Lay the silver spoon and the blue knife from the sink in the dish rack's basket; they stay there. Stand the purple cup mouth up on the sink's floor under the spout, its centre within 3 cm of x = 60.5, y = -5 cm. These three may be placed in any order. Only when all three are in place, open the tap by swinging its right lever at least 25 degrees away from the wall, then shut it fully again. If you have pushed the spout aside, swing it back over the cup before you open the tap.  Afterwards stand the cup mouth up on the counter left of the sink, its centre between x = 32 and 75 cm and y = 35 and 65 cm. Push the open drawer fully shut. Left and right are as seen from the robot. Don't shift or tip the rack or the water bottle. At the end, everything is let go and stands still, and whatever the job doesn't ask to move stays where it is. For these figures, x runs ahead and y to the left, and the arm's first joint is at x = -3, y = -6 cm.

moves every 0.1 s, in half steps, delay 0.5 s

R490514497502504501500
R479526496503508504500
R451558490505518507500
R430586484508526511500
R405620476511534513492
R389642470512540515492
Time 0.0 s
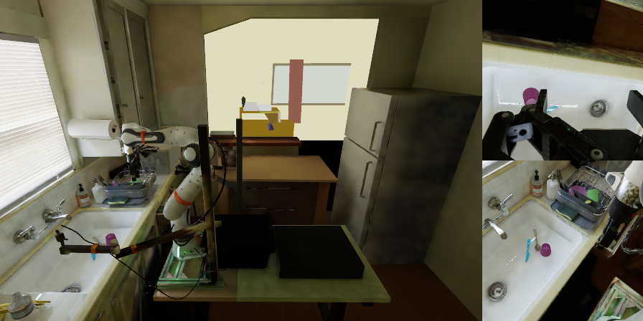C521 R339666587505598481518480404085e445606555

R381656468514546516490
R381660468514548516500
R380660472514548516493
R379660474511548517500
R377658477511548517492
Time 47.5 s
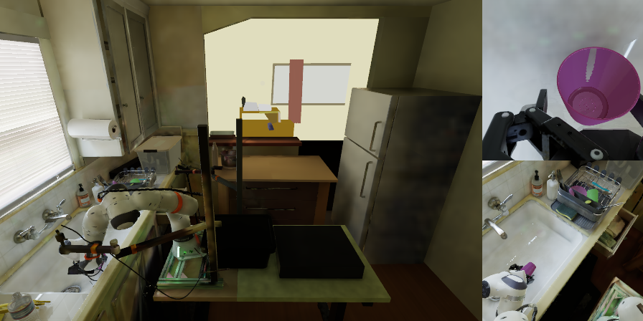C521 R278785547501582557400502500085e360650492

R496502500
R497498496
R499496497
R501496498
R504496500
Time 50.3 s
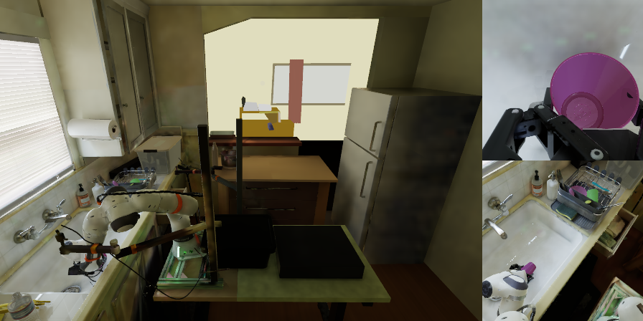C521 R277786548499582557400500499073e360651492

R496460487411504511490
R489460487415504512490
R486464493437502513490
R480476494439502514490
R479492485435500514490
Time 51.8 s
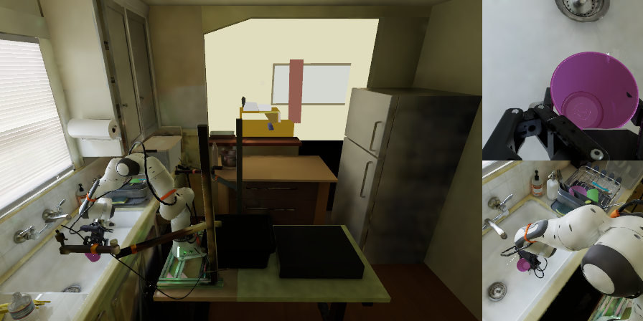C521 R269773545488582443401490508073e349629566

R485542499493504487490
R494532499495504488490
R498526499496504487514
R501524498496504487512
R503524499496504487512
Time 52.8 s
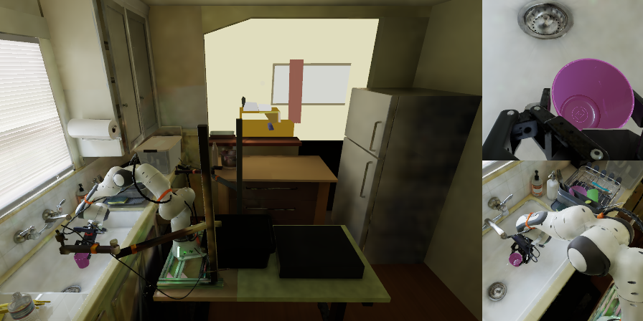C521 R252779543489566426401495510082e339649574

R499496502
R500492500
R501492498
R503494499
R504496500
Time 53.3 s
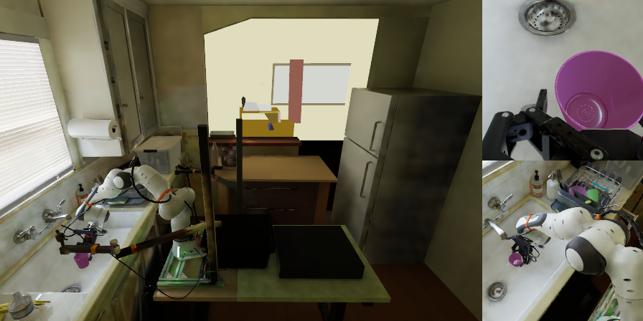C521 R253784543492566425401501511085e338652575

R504496500
R504496500
R504496500
R504496500
R504496500
R504496500
R504498500
R504498500
R504500500
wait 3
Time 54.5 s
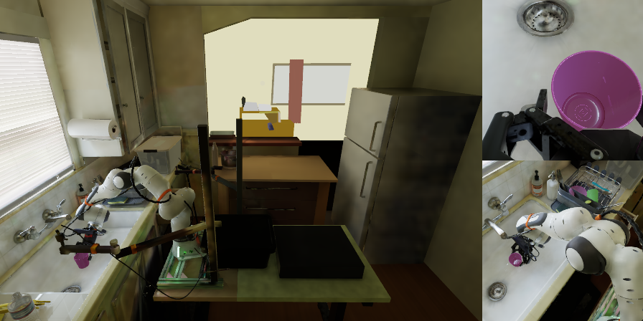C521 R252783543491565425401500512085e338653575

R499496506
R499492511
R503480524
R507470535
R512448556502500501500
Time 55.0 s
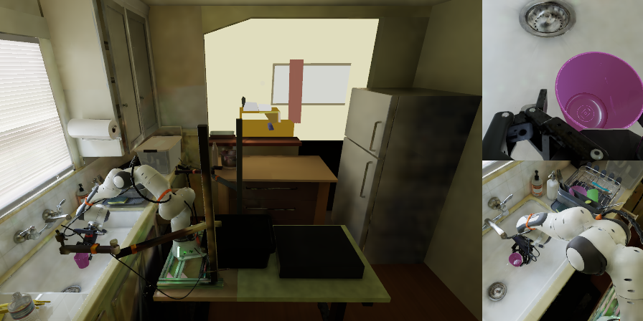C521 R253783543492565425401501512085e338652575

R514430573505500503500
R516402587512498506500
R516380596521498511500
R517356599532496516500
R520342596541494521500
R518334592548494525500
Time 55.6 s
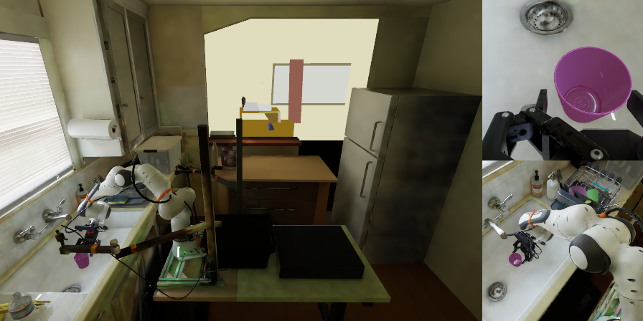C521 R253778549491566425401500512085e341648577

R515332589552496527500
R504332576550498526490
R493332566547498526490
R473332552540500523480
R458330542536504521487
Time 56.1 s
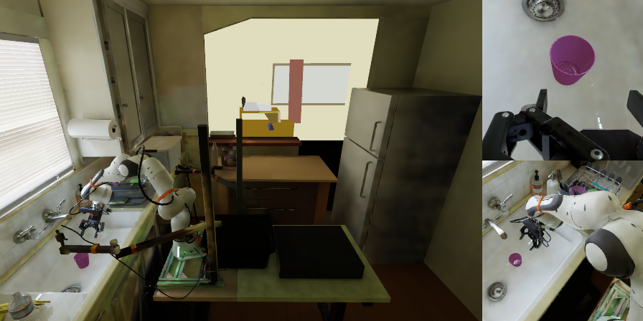C521 R254755568485576437401489510085e351631575

R435342530531506518479
R419352521528508516488
R390382513524508515485
R368408508520508513493
R355446502517508511500
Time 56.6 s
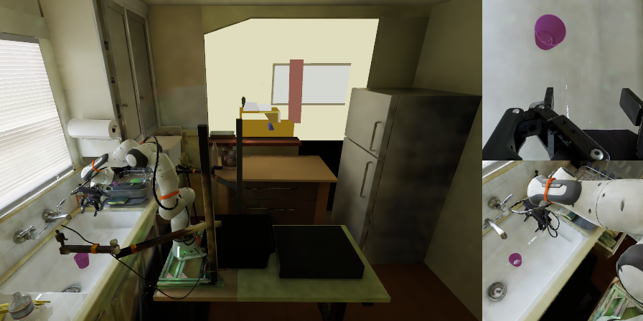C521 R252722583473588460404472502068e367613566

R347474500513506509500
R363498499511506505500
R382508502509504505500
R412510504505504503500
R436506506
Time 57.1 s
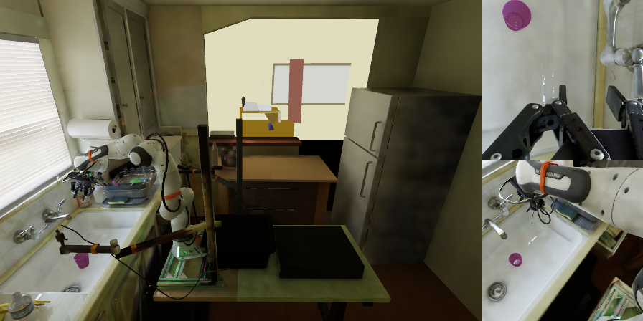C521 R242697586465590475407463499046e374608562

R454502506
R465500502
R469502500
R473502495
R479500496
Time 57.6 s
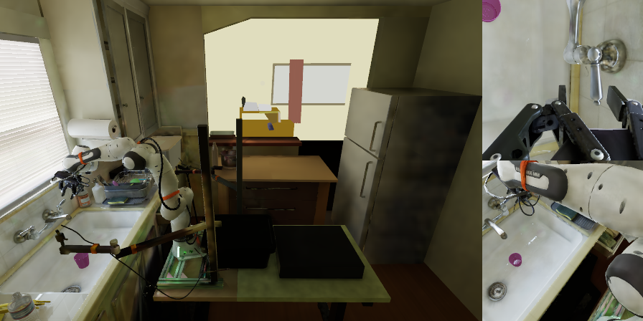C521 R225693585462590481408461499047e363614562

R489498499
R497496501
R503496504
R504496500
R504498500
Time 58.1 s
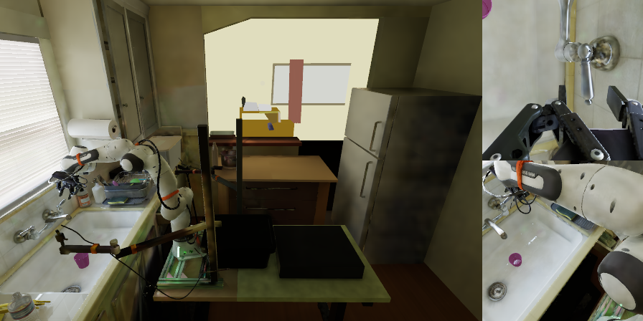C521 R221694586461590482408460500047e360617562

R505500498
R505500498
R505500498
R505500498
R505500498
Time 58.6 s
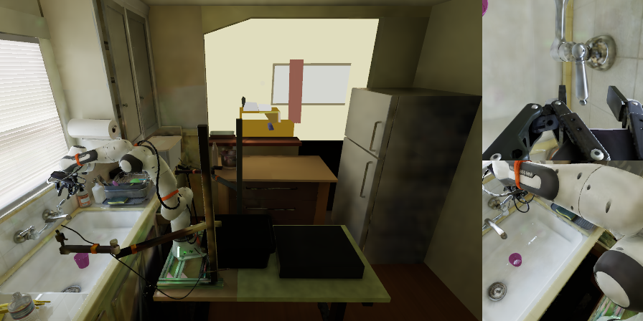C521 R219694586460590482408460500047e358618562

R505500498
R498512499
R492524498
R481546497499502502500
R471560496
R469554495
R467546494
R465536493
R469520495499502506500
R471510496499502506500
R474502498499502506460
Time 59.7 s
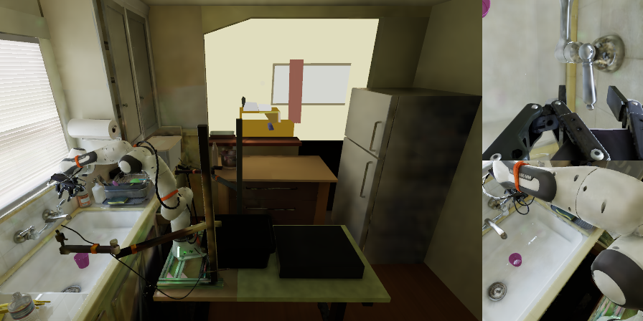C521 R219699586462591482408461500047e357619562

R474500498499502506460
R476500499499502506460
R481506497498502504465
R486510497499502502474
R490512497497502501481
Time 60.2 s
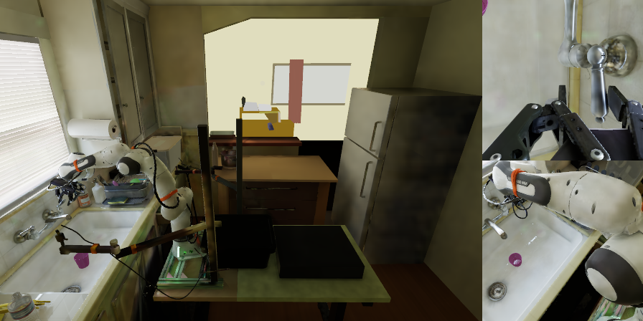C521 R218705585463591483408462500045e354622563

R490512497497502501481
R490512497497502501481
R490512497
R490512497
R490512497
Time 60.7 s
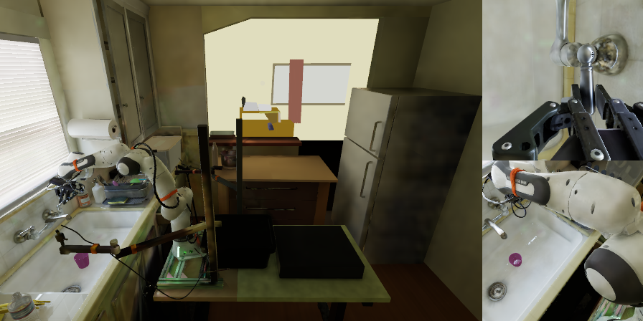C521 R216703585460590483408460500019e354622562

R490512497
R495512497499512502490
R498512499499522502490
R505512498501536503490
R512512499503548504490
R514512498504556505490
R517510498506560505490
R517510498506558505490
R517510498505556507490
R513510497505542507490
R511510497505542507490
R513510496505542507490
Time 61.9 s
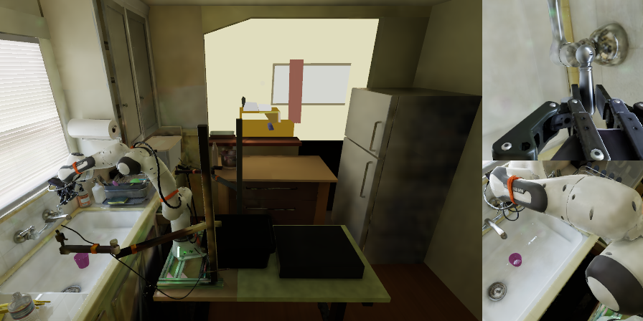C521 R218703585458591492410461520019e356619559

R511510497506536505490
R508508497506528505490
R504508500504516505490
R502508501502510505490
R499508502502504505490
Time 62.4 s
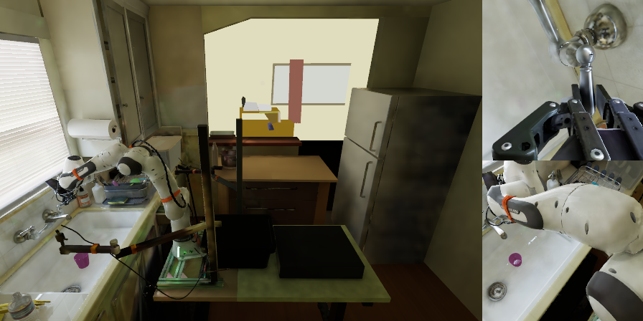C521 R221703585457590507420459545019e359616552

R499508502
R499508502
R499508502
R499508502
R499508502
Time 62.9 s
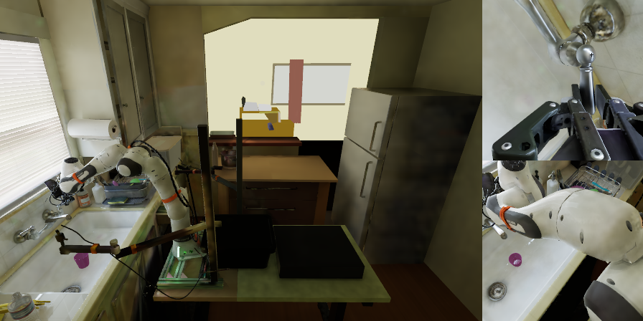C521 R222703584458590514427458554019e360615549

R499508502
R499508502
R499508502
R499508502
R499508502
R495508504501492503490
R491510504501480503490
R485510508499464502490
R480510508497452501490
R477510506497446501490
R475510505496444498490
R473512504496442498490
R472512501496440498490
R471512499496442498490
R470512498496444498490
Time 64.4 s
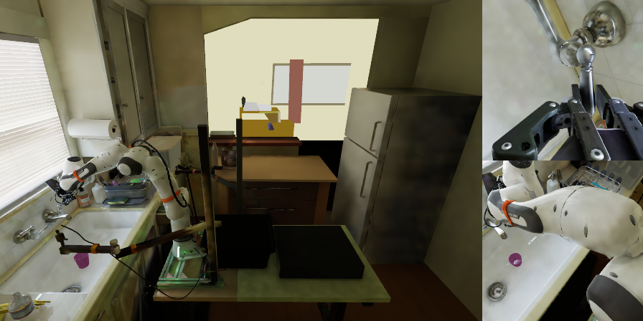C521 R221703585456589507420457543019e360616552

R475512496496456498490
R476514494496458498490
R476514494496460498490
R477514493496462498490
R479514493496468498490
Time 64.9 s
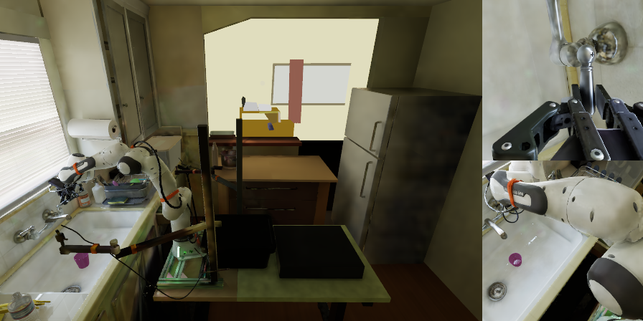C521 R217703585457590491410459515019e357619559

R483514494496478500490
R483514494497484501490
R483514494496488503490
R483514494498490504490
R483514494498492504490
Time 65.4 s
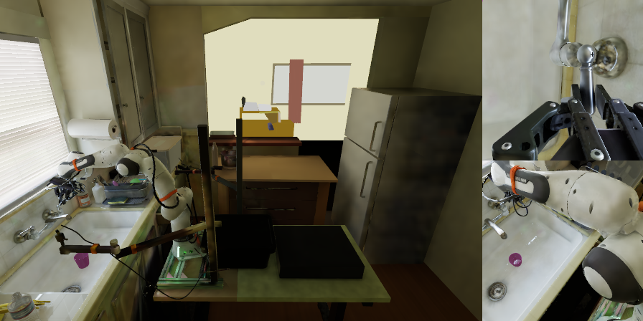C521 R215703585462590481408460494019e353623563

R483514494498492504490
R483514494498492504490
R483514494498492504490
R483514494498492504490
R483514494498492504490
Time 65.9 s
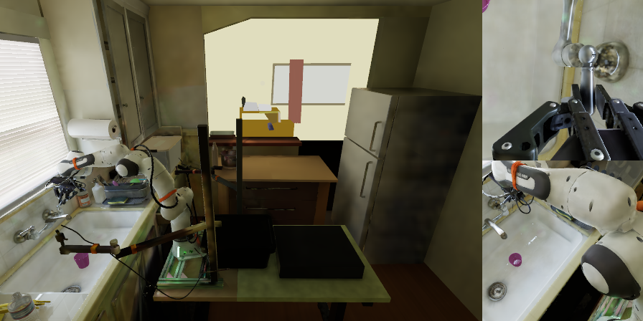C521 R215703585464591478408461490019e352625564

R483514494498494504490
R483514494498494504490
R483514494498494504490
R483514494498494504528
R483514494498494504528
R483514494498494504527
R485506499500494504520
R488494505500496504511
R495486506
R500484504
R504490502
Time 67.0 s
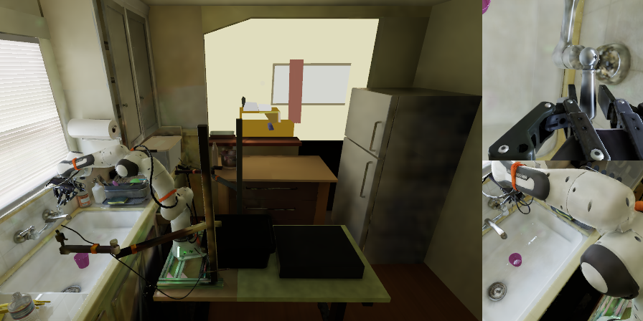C521 R215704584465591477408462489027e351626565

R508496497
R509500496
R509500496
R509500496
R510500498
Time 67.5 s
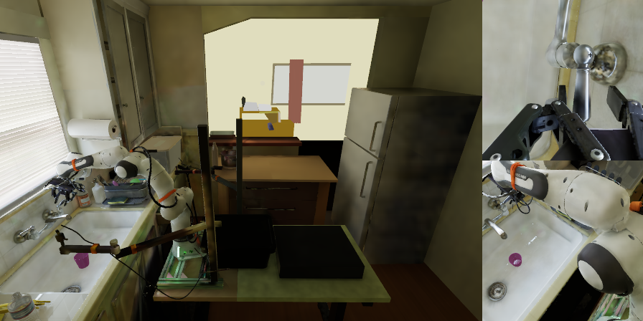C521 R212705585463590476409460487047e349628565

R512494499
R515488501501504498500
R526470507501506498500
R537454510501510498500
R568446517499514497500
R596444518497516496500
R634470515493516492500
R659494510489516490500
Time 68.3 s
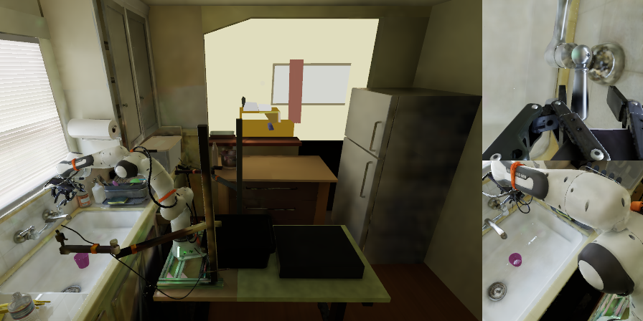C521 R212704584463590476410459487047e350627565

R666542497486514488510
R663580489483510489510
R636624480481504488521
R613652477480502487513
R584666471476502485523
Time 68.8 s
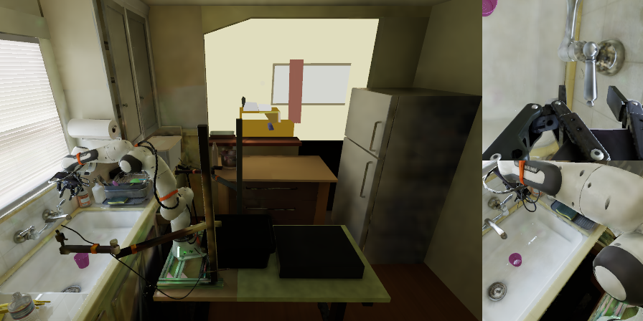C521 R221697587463590477409460491047e358619564

R562668467474502484514
R534660461471502483514
R514652455468502484508
R496642446463502481500
R483634442460502482500
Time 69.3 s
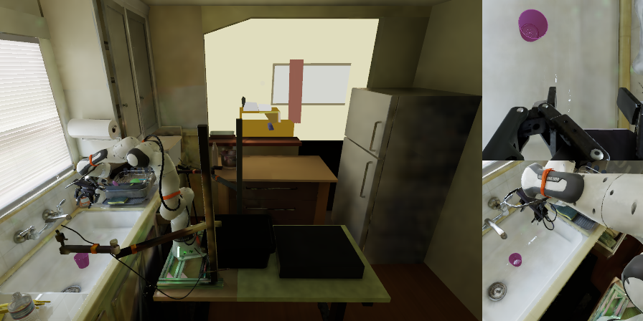C521 R249714584471589464405469501069e369611563

R472628441458502481500
R466628440455502482500
R467620447457502483500
R467612454461502484500
R468588470471502487500
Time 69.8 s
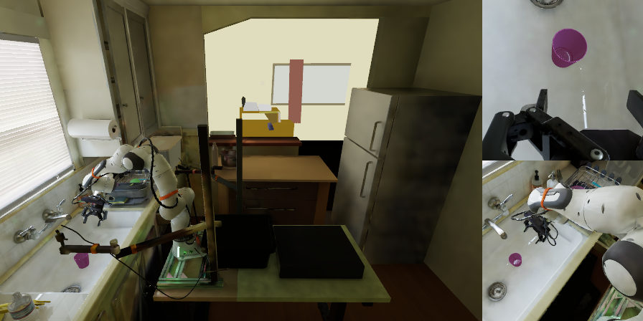C521 R259743573481582446402482507084e359619568

R472568481478502491500
R474540493488502494500
R477520502493502496500
R481508506
R486504506
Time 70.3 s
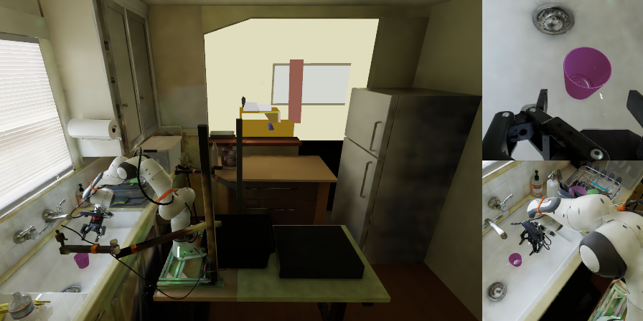C521 R258763560490567426401496510084e346636575

R490506506
R492508507500504496500
R495510506500504496500
R495508504
R496506503
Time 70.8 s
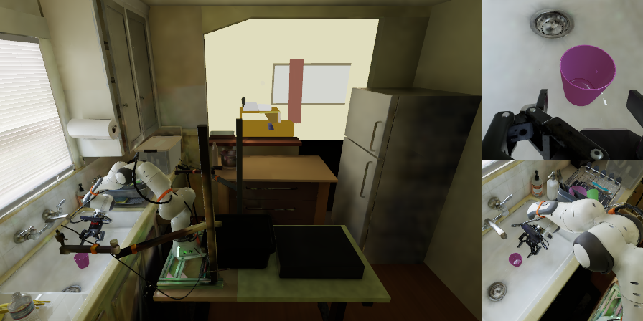C521 R255769557491561422401498510084e342645578

hold
hold
hold
hold
hold
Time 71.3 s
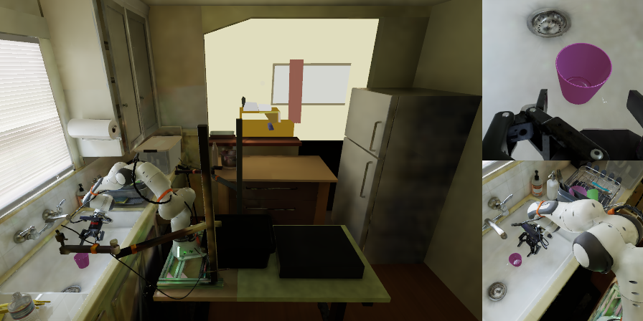C521 R254770558491561422401500512084e342646578

R503500499
R503500499
R503500499
R504500500
R504500500
R499508488
R493516478
R490534459
R485546450
R483548455
R480546460
R481540468
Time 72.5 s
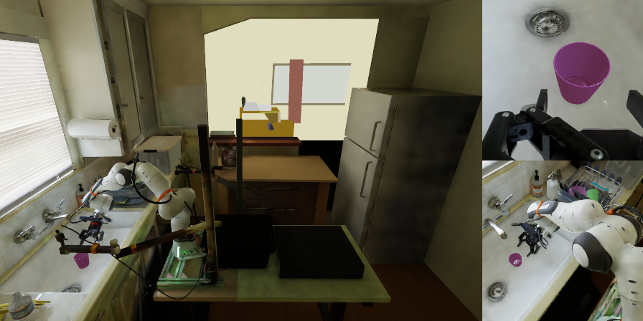C521 R254770558491561421401500512084e341647578

R482534475
R481530479
R483526485
R483522489
R485520490
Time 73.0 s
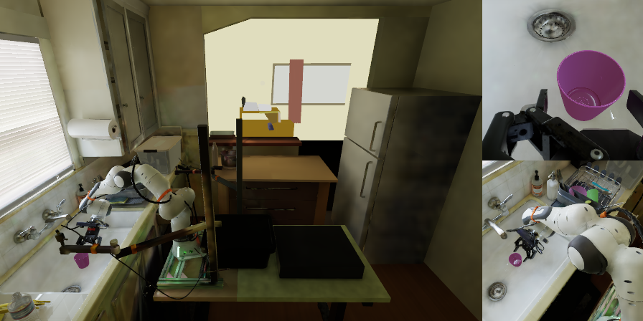C521 R254775550493561421400501509084e339650576

R487520491
R488522489
R489524487
R489520490
R489518495
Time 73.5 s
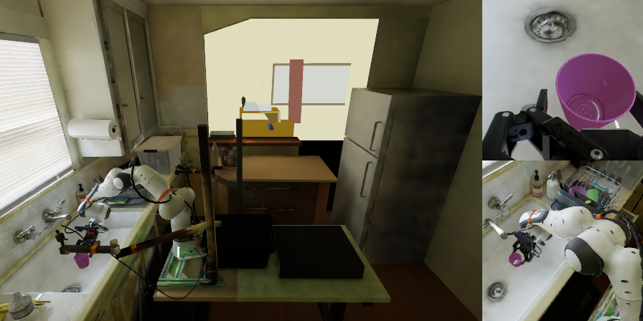C521 R253779545493561421400502510084e338652575

R489514499
R487512503
R487510503
R487510503
R490510502
